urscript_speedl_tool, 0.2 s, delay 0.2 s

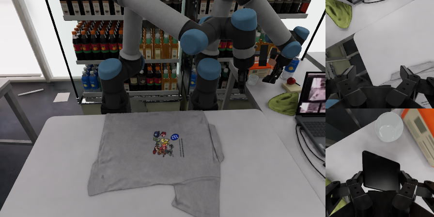R 660 659 1059, -14 99 7, 40 -1 92, 68. L 342 480 719, 28 95 10, -34 20 -92, 85. Camera 738, 1 65 76, 100 -1 0

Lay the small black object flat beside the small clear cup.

speedl(in_tool([-0.001, 0.006, -0.002, 0.03, -0.03, -0.01]), a=5) # right
rq_move(112) # right
speedl(in_tool([0.000, 0.000, 0.000, 0.00, 0.00, 0.00]), a=5) # left
rq_move(0) # left
